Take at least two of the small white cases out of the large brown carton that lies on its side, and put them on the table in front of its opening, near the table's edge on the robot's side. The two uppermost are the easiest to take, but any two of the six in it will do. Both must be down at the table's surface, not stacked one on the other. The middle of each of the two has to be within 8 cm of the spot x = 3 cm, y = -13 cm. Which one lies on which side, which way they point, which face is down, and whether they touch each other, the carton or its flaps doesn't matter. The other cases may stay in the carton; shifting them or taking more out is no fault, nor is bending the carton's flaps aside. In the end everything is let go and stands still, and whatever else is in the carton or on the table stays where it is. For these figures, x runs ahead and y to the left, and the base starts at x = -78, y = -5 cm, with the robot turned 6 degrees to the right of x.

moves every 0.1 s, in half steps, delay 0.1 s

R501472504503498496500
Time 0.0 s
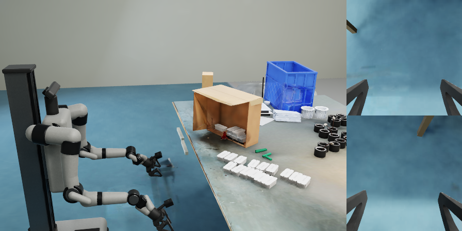C521 R497786607573568497514481403089e380731601 L479783744572565523512520403089e364731718

R503442505505496491500 L495506503
R507410509510494485500 L495506503
R505402507512494484500 L495506503
R501404504510494485500 L496504501
R501406506510494485500 L496504501
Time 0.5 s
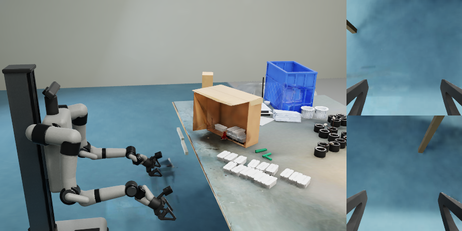C521 R499767610580560505517485403089e378731598 L479783744572565523512520403089e364731718

R503400508510492483500 L498504502
R503398508510492485500
R503400508512492486500
R506396511512492484500
R507394509510494483500
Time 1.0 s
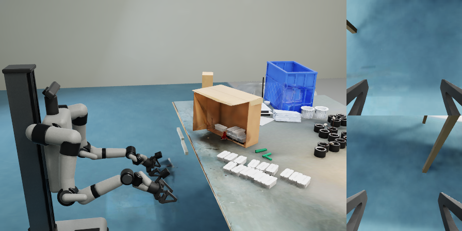C521 R500741613587548515522492403089e377730595 L479783744572565523512520403089e364731718

R508390511510492483500
R510384512511492481500
R508384511511492481500
R508386513513492482500
R508386511513492482500
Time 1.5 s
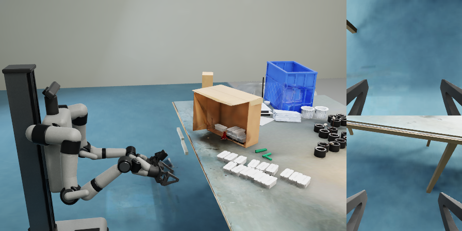C521 R502715615591533525527496404089e381728595 L479783744572566523512520403089e364731718

R506396511510494483500
R506406511510494485500
R503446507507496493500
R500478500
R498496500
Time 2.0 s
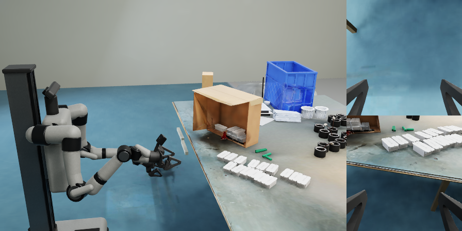C521 R504695618593522531531500405089e388725596 L479783744572566523512520403089e364731718

hold
hold
B505500504
B510499509
B515499513
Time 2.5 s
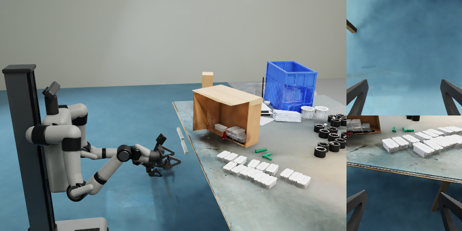C521 R504694618593522531532500405089e389725597 L479783745572566523512520403089e365731719

B518499514
B519499515
B519499515
B519499516
B519499516
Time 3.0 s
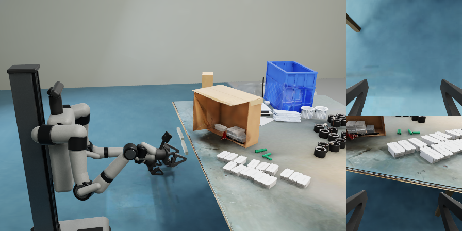C521 R510694625591522534535500406089e396725599 L482783750571566525516520403089e368731720

B518499516
B518499515
B518499515
B519499515
B519499515
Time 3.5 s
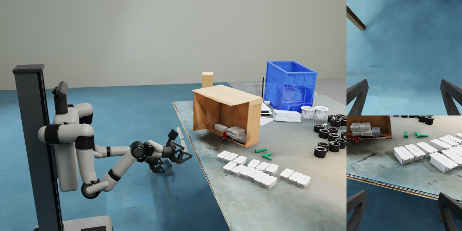C521 R518694633590522539539500408089e405725602 L484783757570566529520520404089e371731722

B519499516
B519499516
B519500516
B519500516
B519500515
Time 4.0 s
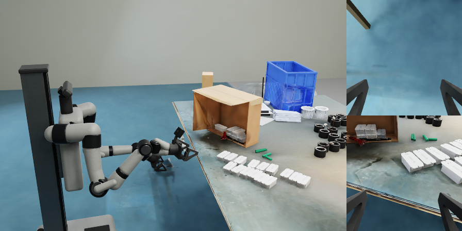C521 R524694640588522542543500410089e412725605 L485783763569566531524520405089e374731723

B519500515
B519500515
B519500516
B519500516
B519500516
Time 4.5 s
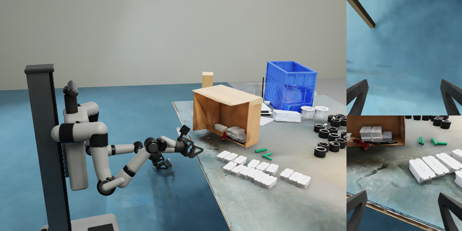C521 R531694649586522545547500411089e420725609 L487783770567566534528520406089e377731725

B519500516
B519500515
B519500515
B519501515
B519501516
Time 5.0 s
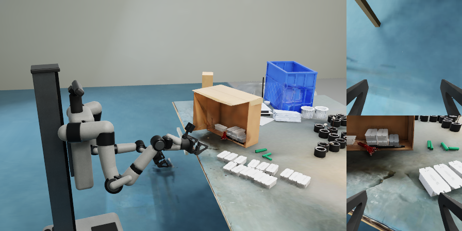C521 R538694658584522549551500414089e429725613 L488783777566566537532520407089e381731728

B519501516
B519500516
B519500515
B519500515
B519500515
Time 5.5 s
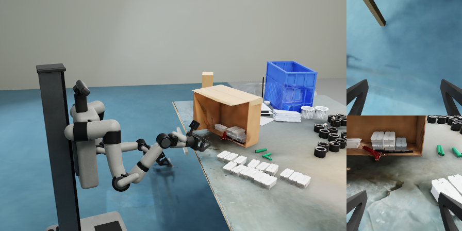C521 R543694666582522553554500416089e436725617 L489783783564566540535520409089e383731730

B519500516
B519500516
B519500516
B519500516
B519500515
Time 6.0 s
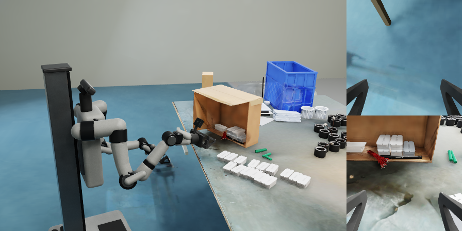C521 R548694675580522556557500418089e444725622 L489783790562566542539520410089e386731732

B519500515
B519500515
B519500515
B519500516
B514500511
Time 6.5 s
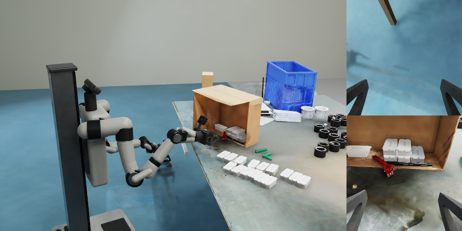C521 R554694686577522560561500421089e451725627 L490783797561566545543520412089e389731735

B509500506
hold
hold
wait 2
R525498518502500505500
R548496537501498512500
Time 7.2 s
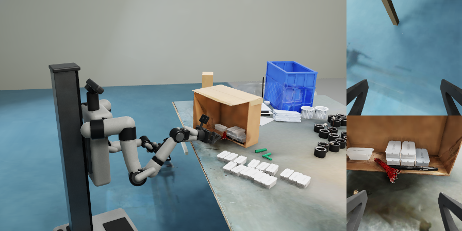C521 R556694688577522560562501421089e455724630 L490783799560566546544520413089e390731736

R543494539502498510500
R541486538502498510500
R551494541501500514500
R554496544500500513500
R553486546501500512500
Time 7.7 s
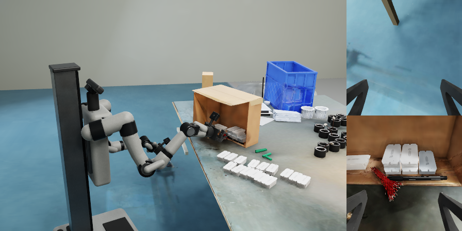C521 R568694697573529562562510422089e465716638 L490784799560566546544520413089e390731736

R555490545500500513500
R552488543501500512500
R552486548501498512500
R551492545501498512500
R544490541500498509500
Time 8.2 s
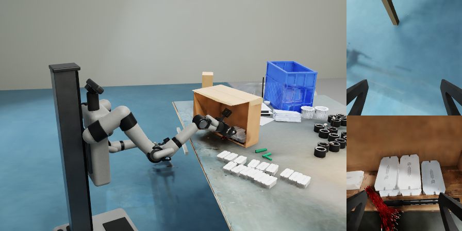C521 R583694708568539562560520422089e476700649 L490784799560566546544520413089e390731736

R530488529
R525490522500500504500
R524498519
R522496518500498504500
R518494514
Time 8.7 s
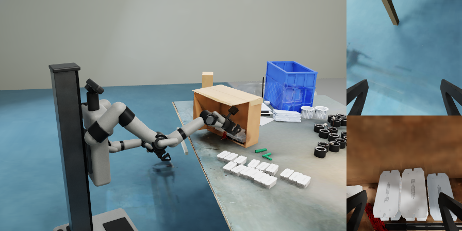C521 R589693714565542563559524423089e480688654 L490784799560566546544520413089e390731736

R516492508499500502500
R513496509
R513498509499500502500
R513498509
R511494508499500502500
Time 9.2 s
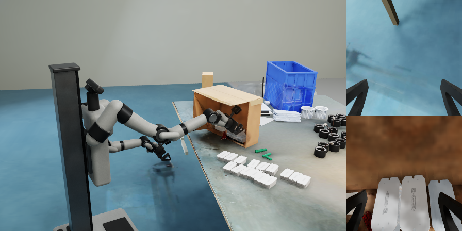C521 R592693716564544563559525423089e482679657 L490784799560566546544520413089e390731736

R506494506
R504492502
hold
hold
hold
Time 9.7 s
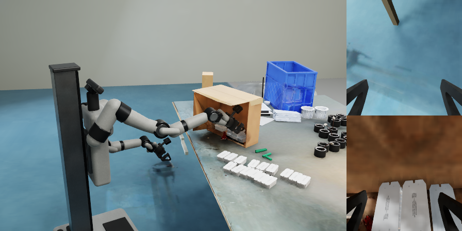C521 R593692717564544563558526423089e482674659 L490784799560566546544520413089e390731736

hold
hold
hold
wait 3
R500516500
R500532500499502502500
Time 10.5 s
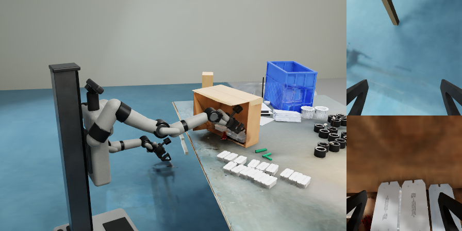C521 R594692717564544563559525423089e482674659 L490784799560566546544520413089e390731736

R499538502
R497544501
R494532503
R488520510
R485514515498500499500
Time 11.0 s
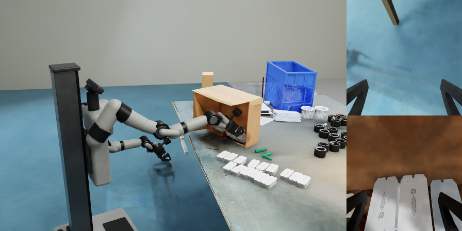C521 R593697718564544563558526423089e482676659 L490784799560566546544520413089e390731736

R486512518
R488514514497500501500
R491518509489500494500
R491518509480500487500
R493522505481500490500
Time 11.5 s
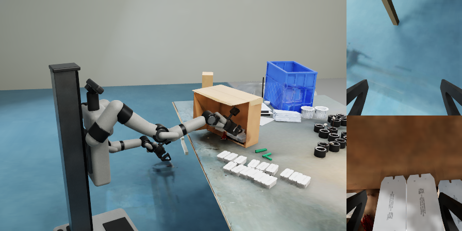C521 R591698721566544561559519422089e481681660 L490784799560566546544520413089e390731736

R496524498479502489500
R498522495475502482500
R498518499483500489469
R499516493495502497469
R501506494498502499482
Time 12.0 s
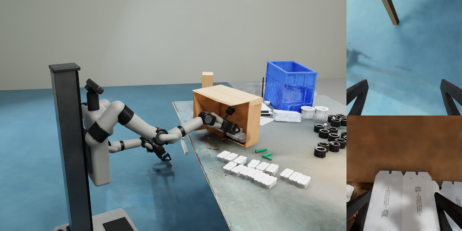C521 R590701723570545555561501421077e480684659 L490784799560566546544520413089e390731736

R501514494497502501482
R501512494497502501482
R500506496
R500506496
R499510497
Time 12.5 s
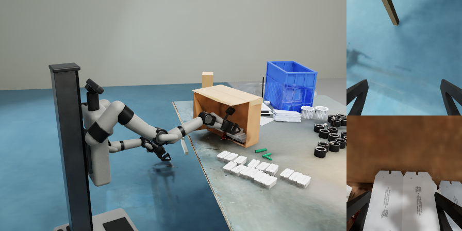C521 R590700722571545554560501420077e480685659 L490784799560566546544520413089e390731736

R499510497
R499506497
R499506497
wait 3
R494490494
R487474491
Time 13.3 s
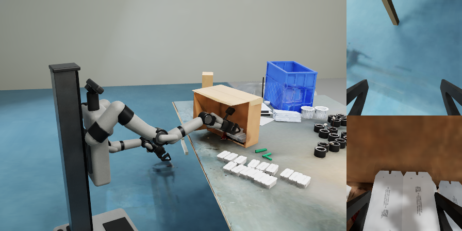C521 R590700722572545553560500420077e480686658 L490784799560566546544520413089e390731736

R468474474
R452466468
R468478479
R466496475
R451494469
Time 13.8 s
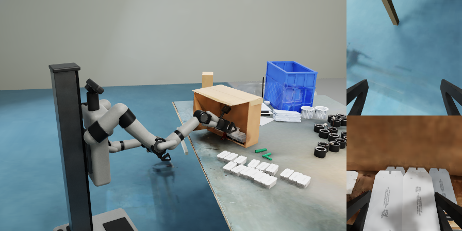C521 R583697715572546552559499419077e478695651 L490784799560566546544520413089e390731736

R445494464
R447498458
R447498454
R450498453
R449502455
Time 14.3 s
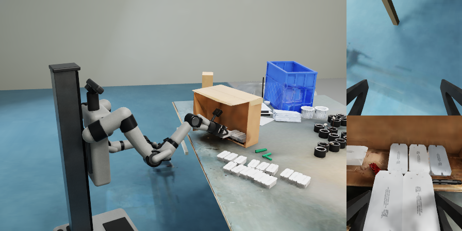C521 R569698705571546553560499420077e471708643 L490784799560566546544520413089e390731736

R447502454
R450502453
R449506455
R454510460
R461512463
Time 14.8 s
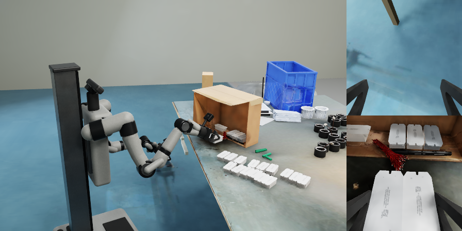C521 R556701694572546553559499420077e463718635 L490784799560566546544520413089e390731736

R475504480
R482506491e489506474
R484508492e488506471
R491506484
R492504489
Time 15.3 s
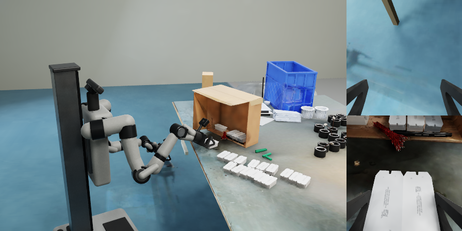C521 R549706689571547553560500420077e458722628 L490784799560566546544520413089e390731736

R492498494
R496498495
R496504498
R496506498
R495512497
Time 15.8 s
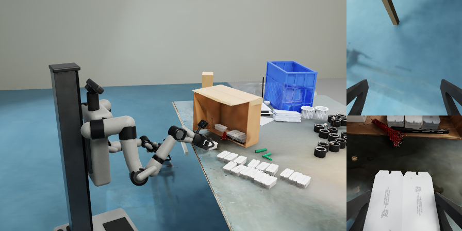C521 R548707687572545553559499419077e455724626 L490784799560566546544520413089e390731736

R496514495e495500484
R497510496e499498486
R497510496
R499510497
R499510497
